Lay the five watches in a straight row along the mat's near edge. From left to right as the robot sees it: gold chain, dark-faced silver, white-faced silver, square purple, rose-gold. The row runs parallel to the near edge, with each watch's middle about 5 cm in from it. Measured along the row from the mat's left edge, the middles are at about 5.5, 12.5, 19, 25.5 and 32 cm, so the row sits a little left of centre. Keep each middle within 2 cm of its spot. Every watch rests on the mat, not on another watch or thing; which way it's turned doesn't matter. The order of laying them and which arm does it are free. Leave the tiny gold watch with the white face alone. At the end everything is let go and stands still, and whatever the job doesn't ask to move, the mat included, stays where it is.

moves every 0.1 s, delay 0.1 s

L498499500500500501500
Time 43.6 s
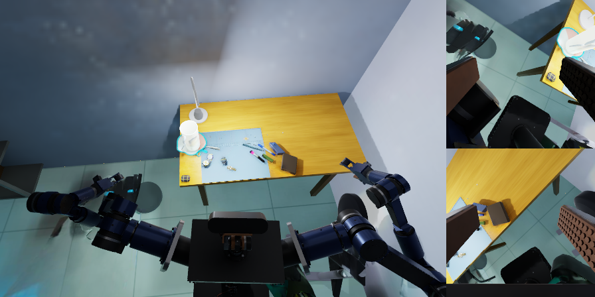C560 R637751366501584554573537442076 L376750353502583556582466547075

L491496502500499504500
L484492504499498508500
L479488505499498512500
L477485506498499516500
L478482510497500518500
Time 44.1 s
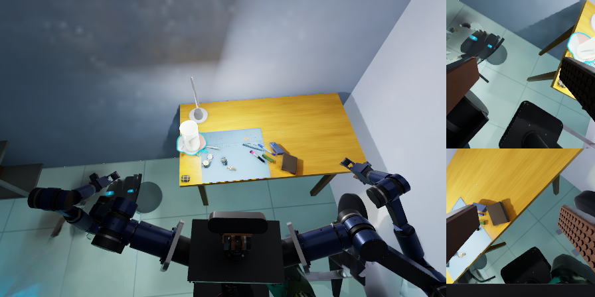C560 R637751366501584554573537442076 L369745355487583555585481549075

L482483512495502520500
L489486516493505520500
L498491519492508520500
L507499521490511519500
L515509522488513517500
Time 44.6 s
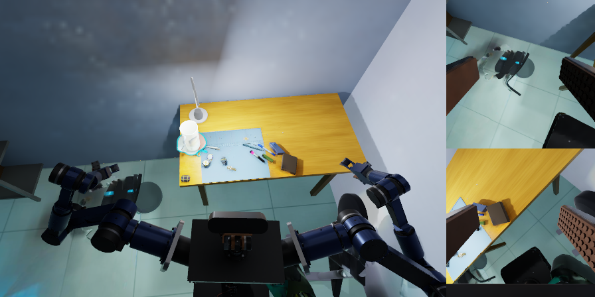C560 R637751366501584554573537442076 L367740365463580548591521535075

L522520519486514514500
L528530514485515511500
L530537509484514508500
L530541502484513505500
L528541497486512503500
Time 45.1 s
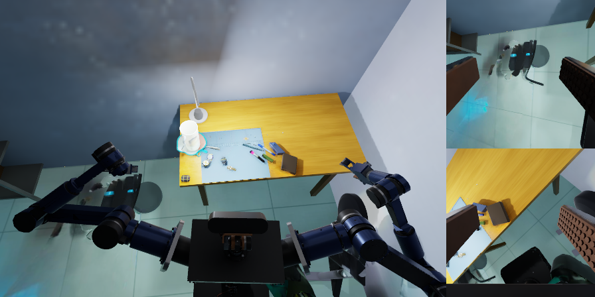C560 R637751366501584554573537442076 L381755369461584537592540506075

L524536494488509502500
L518528493491506501500
L510517496495504500500
L504506500
L501501502
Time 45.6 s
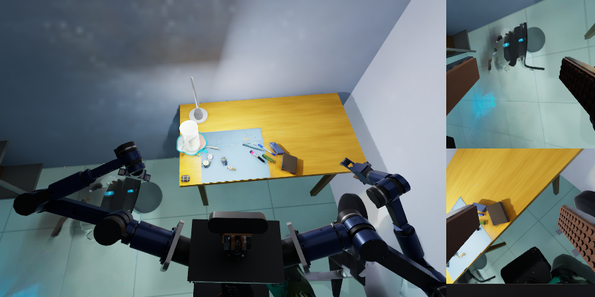C560 R637751366501584554573537442076 L389767366463588529591541491075

L500500502
L500500502
L501500502
L501500502
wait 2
L503502505
L510509516501499497500
L521519528502499495500
L531531537502498493500
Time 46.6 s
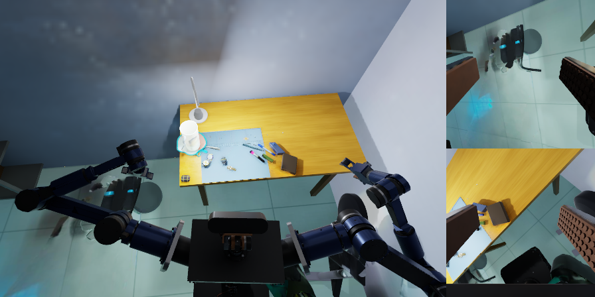C560 R637751366501584554573537442076 L396773375468590531593536494075

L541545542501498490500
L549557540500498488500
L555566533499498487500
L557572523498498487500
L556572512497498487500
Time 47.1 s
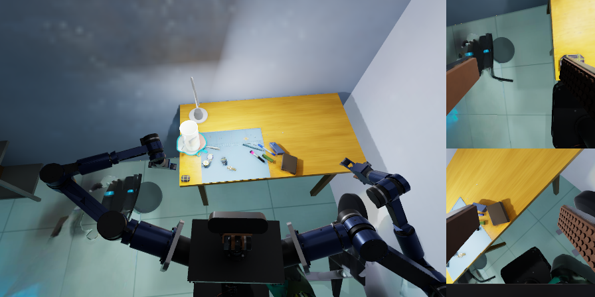C560 R637751366501584554573537442076 L424804393489595530599512499075

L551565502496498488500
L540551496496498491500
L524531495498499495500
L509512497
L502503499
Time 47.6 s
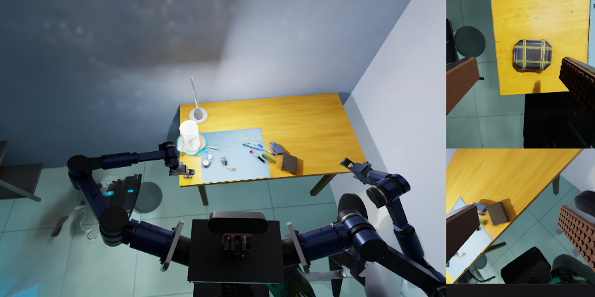C560 R637751366501584554573537442076 L438822392499597526600501501075

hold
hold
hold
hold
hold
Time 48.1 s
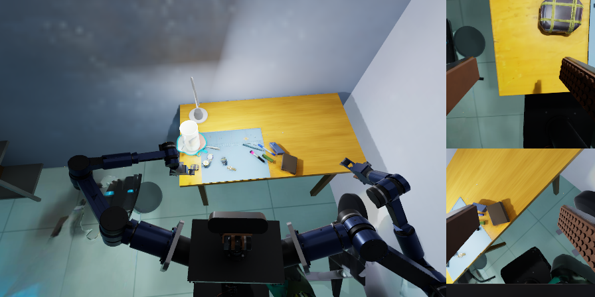C560 R637751366501584554573537442076 L438822392499597526600501501075

hold
L508501512501501500500
L525505537505502500500
L540508552507503500500
L536507540506503500500
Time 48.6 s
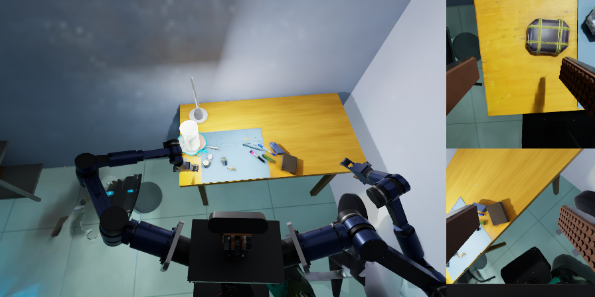C560 R637751366501584554573537442076 L447825405499595531600501499075

L518503516503502500500
L505501503
hold
hold
hold
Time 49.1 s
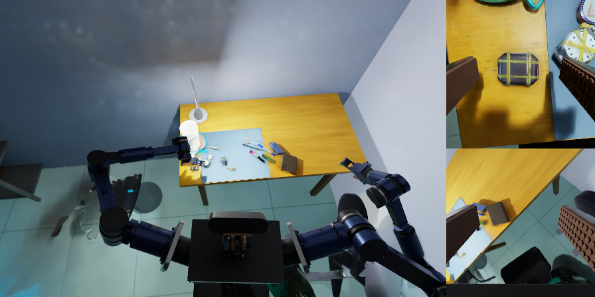C560 R637751366501584554573537442076 L452825409500594534600501497074

hold
L499505500500500500495
L499509499500500500495
L500511499499500500495
L500511499
L500511499
L500511499
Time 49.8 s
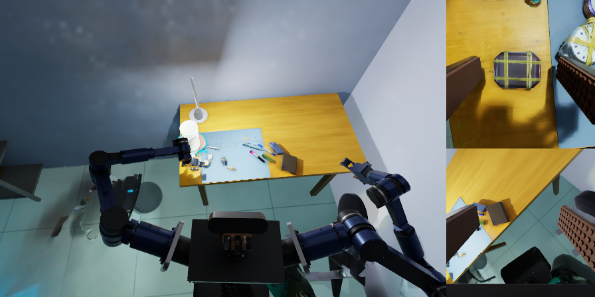C560 R637751366501584554573537442076 L452831409500594534600501497070

L500508500
L500505500
L500502500500500500495
L500501500500500500495
L500500500500500500489
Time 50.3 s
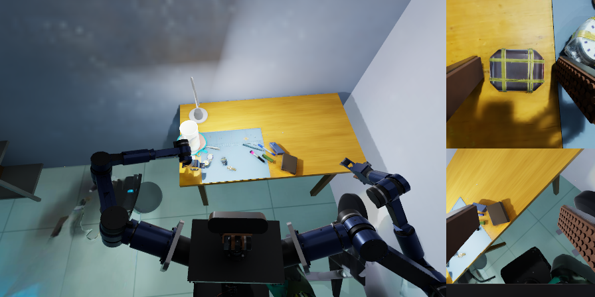C560 R637751366501584554573537442076 L452832409500594534600501497065

L500500500500500500489
L500500500500500500489
L500500500500500500489
L500500500500500500489
L500500500500500500489
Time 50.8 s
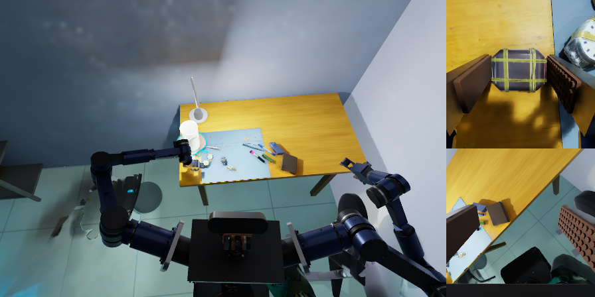C560 R637751366501584554573537442076 L452832409501594534600501497052

L500500500500500500495
L500500500500500500495
L500493500500500500495
L500486500500500500505
L502477500500502500500
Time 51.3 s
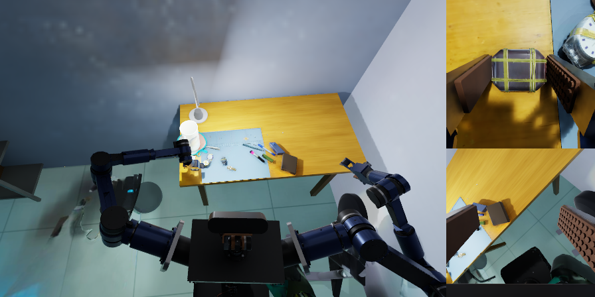C560 R637751366501584554573537442076 L453829409501594533600500496052

L505470500500505499500
L518471499501510499500
L529475499501515500500
L520487499500509500500
L506496500
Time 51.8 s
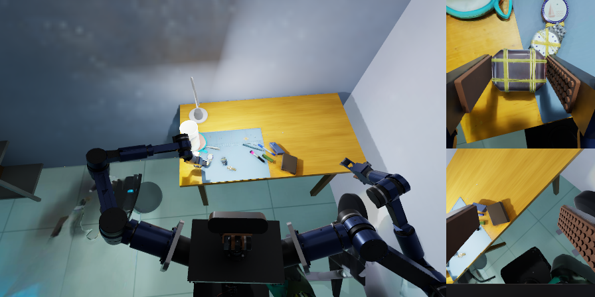C560 R637751366501584554573537442076 L460817409507594534598500480052

hold
hold
L505501501
L516503505500502500500
L533505508500503500500
L548506509500504500500
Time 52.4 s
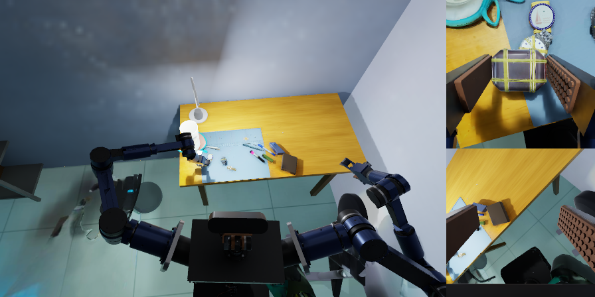C560 R637751366501584554573537442076 L467819410507594533598500479052

L561507507500505500500
L569508503500505500500
L574509496500506500500
L576509489500506500500
L573508483500506500500
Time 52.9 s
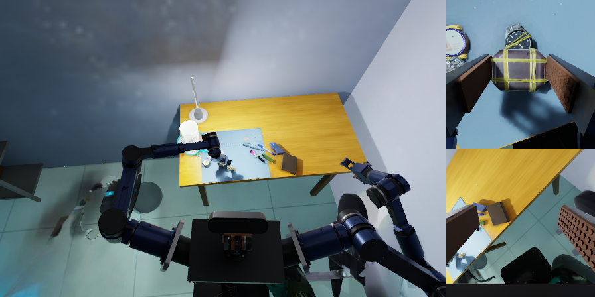C560 R637751366501584554573537442076 L506824409510594532595500469052

L565506479500506500500
L555505478500505500500
L541504481500503500500
L524502487
L509501494
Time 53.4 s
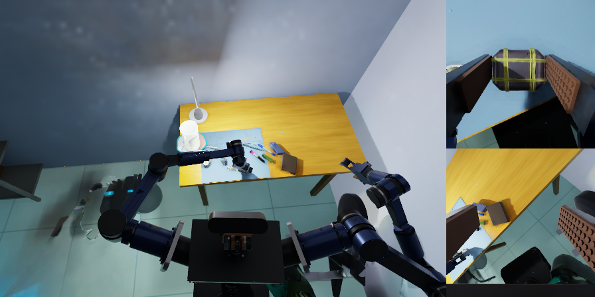C560 R637751366501584554573537442076 L527826400512594532593500464052

L502500499
hold
hold
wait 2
L500506500
L500511500
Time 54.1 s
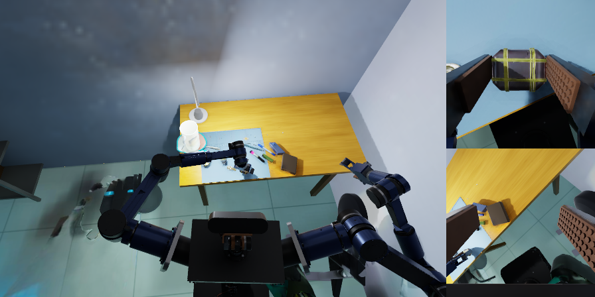C560 R637751366501584554573537442076 L527826401512594532593500464052

L501512499
L500513499
L500510499
L500506500
L500502500500501500514
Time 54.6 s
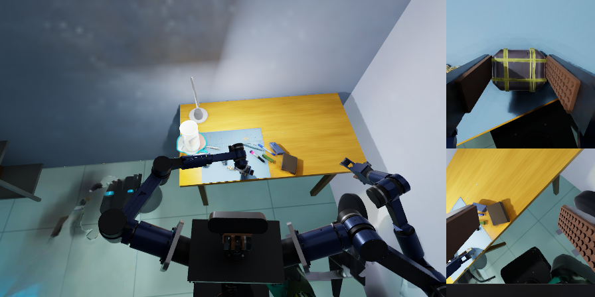C560 R637751366501584554573537442076 L527831401512594532593500464053

L500500500500501500510
L500500500500500500507
hold
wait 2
L500493500
L500486500
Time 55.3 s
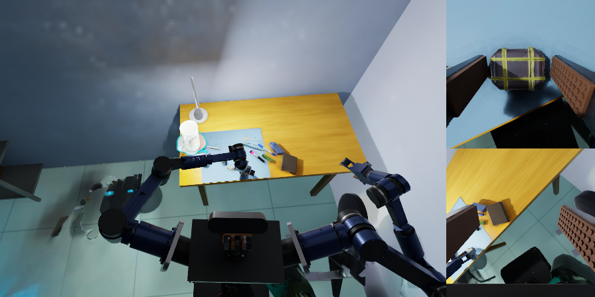C560 R637751366501584554573537442076 L527831400512594531593500463061

L498477502500498500500
L496470503499495500500
L484471510498489501495
L473476515497484501495
L483487511498490500490
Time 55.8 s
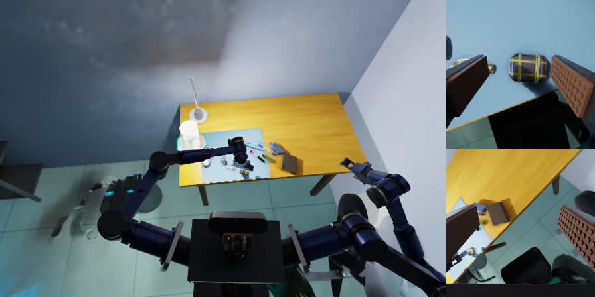C560 R637751366501584554573537442076 L521818403506595530598500478057

L496495504499498500493
hold
hold
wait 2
L477505515499493500500
L432514539496482500500
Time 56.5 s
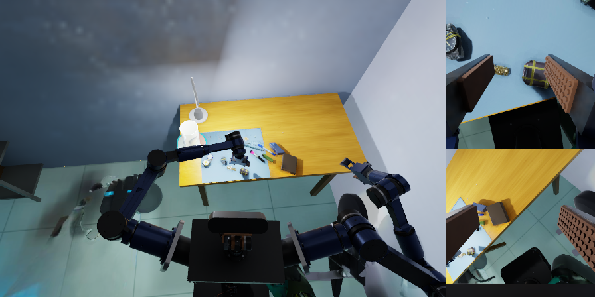C560 R637751366501584554573537442076 L513818409504596528599500487050

L419516543496480500500
L455508523498489500500
L490502504
hold
hold
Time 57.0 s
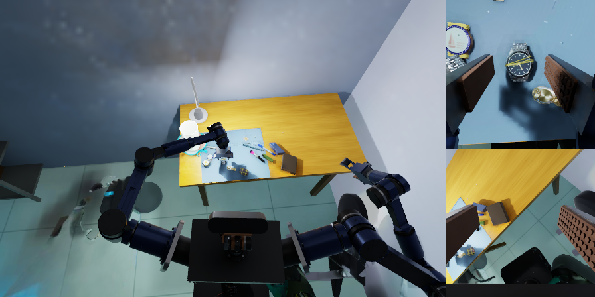C560 R637751366501584554573537442076 L496822418499597525600500502050

hold
L500505500
L500511500
L500513500
L500513499
L499513499
L500514500
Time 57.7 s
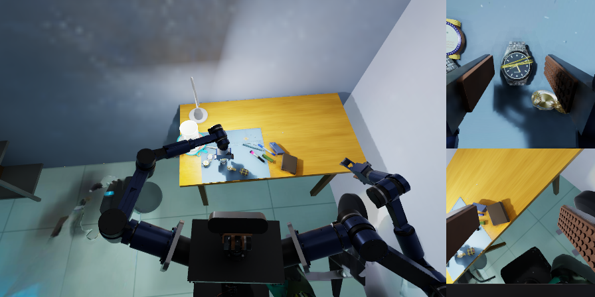C560 R637751366501584554573537442076 L496827418500597526600500501050

L500510500
L500505499
L500502500500500500495
L500501500500500500495
L500500500500500500489
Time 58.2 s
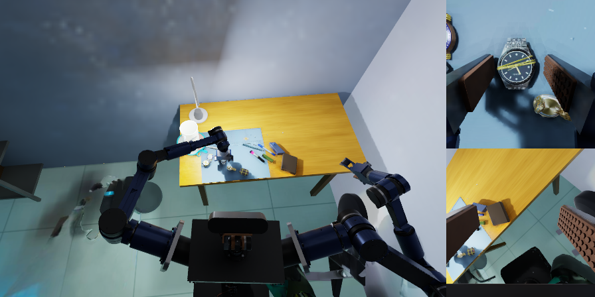C560 R637751366501584554573537442076 L496830418500597526600500501045

L500500500500500500489
L500500500500500500489
L500500500500500500489
L500500500500500500489
L500500500500500500495
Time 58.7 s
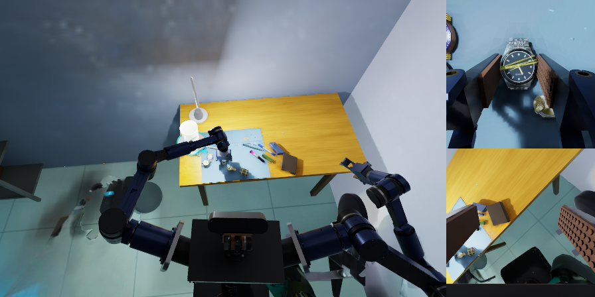C560 R637751366501584554573537442076 L496830418500597526600500501034

L500500500500500500495
L500493500500500500495
L500486500500500500505
L500478497500498500500
L499470496500495500500
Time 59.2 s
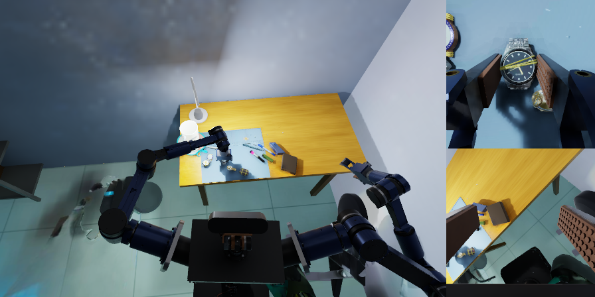C560 R637751366501584554573537442076 L496824417499597525600500504034

L499472484499489500500
L498476472498483500500
L500487482499491500500
L501496497
hold
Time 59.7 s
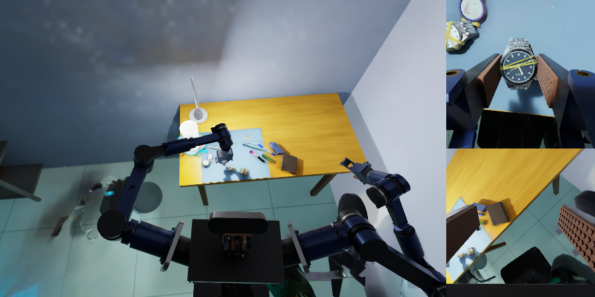C560 R637751366501584554573537442076 L496815409495597523598500519034

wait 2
L499503495500495500500
L499506491501490500500
L499507489501489500500
L499508488500490500500
L499508488500490500500
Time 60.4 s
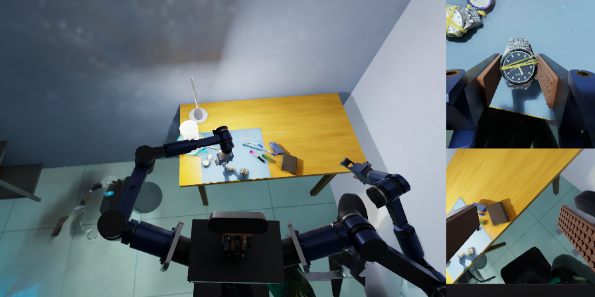C560 R637751366501584554573537442076 L495818406492597523594499535034

L500507489500489501500
L500507489500490501500
L500508488500490500500
L499509489500489500500
L499509490500489500500
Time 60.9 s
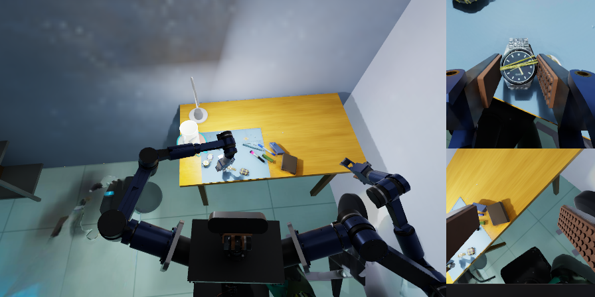C560 R637751366501584554573537442076 L494822400486597521583500555034

L500510492500491500500
L500512494500493501500
L500513497500496501500
L501513498
L500510499
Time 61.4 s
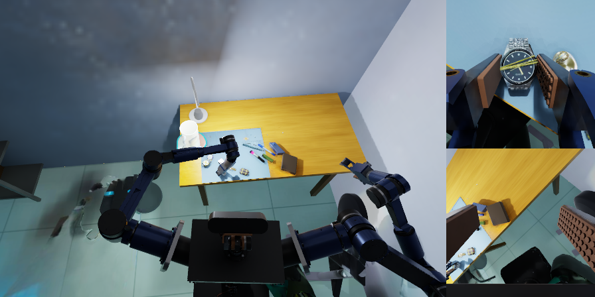C560 R637751366501584554573537442076 L494828398483597520578501562034

L500506499
L500502500500500500514
L500500500500500500510
L500500500500500500507
hold
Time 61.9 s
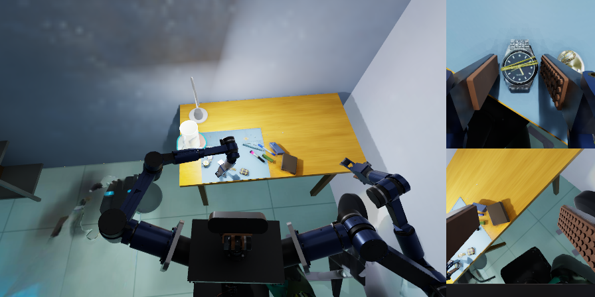C560 R637751366501584554573537442076 L494829398483597520578501562043

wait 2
L500493500
L500486500
L502477501500498499500
L503470503500496498500
L510475508498490496500
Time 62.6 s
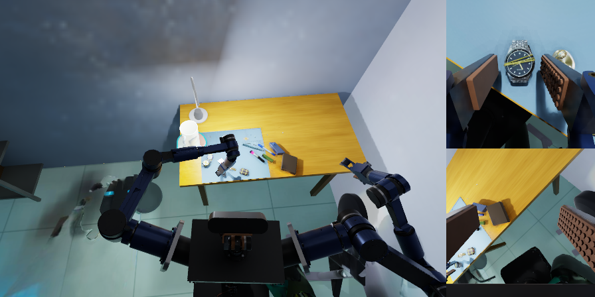C560 R637751366501584554573537442076 L495820398484597518575500566043

L516482514497485494500
L510491510499491496500
L503498502
hold
hold
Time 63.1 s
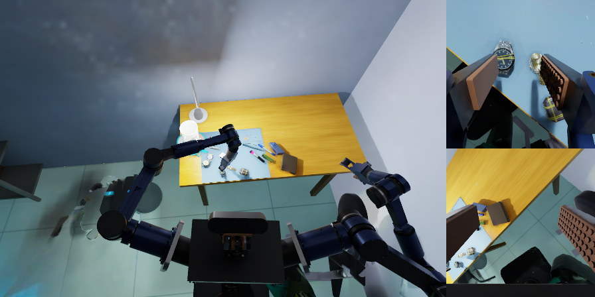C560 R637751366501584554573537442076 L498816401487598515567498574043

hold
L502502500499494497500
L508508502496481492500
L513514506493467487500
L515515511492460484500
L513513514492463486500
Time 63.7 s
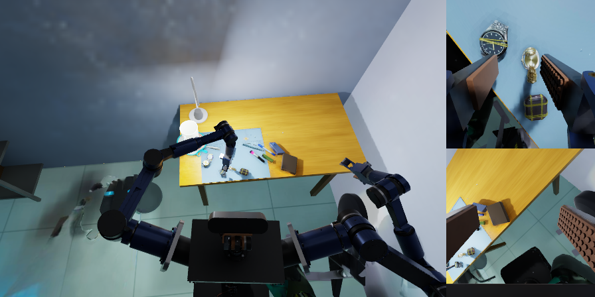C560 R637751366501584554573537442076 L504821403501600503529497596043

L507508512495475491500
L502503504498490497500
hold
hold
hold
